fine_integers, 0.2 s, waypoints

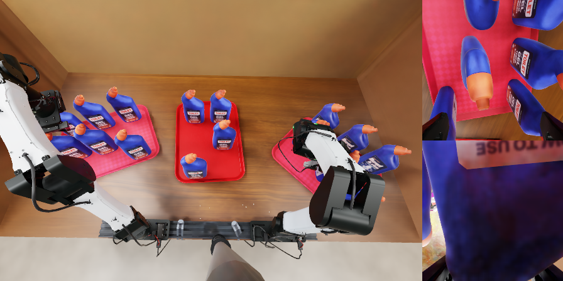R 208 -463 207, -24 -95 -20, 96 -26 7, 56. L 319 477 280, 20 13 -97, 90 37 23, 72. Camera 5 6 811, 42 -1 -91, 1 -100 1
20834,-46285,20668,15889,11428,-12215,5622,31923,47731,27953,16748,25253,3280,7158

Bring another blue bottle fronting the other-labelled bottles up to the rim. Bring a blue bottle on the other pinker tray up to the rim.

20737,-46285,19475,15948,11465,-12229,1714,31937,47733,27967,16748,25252,3281,7240
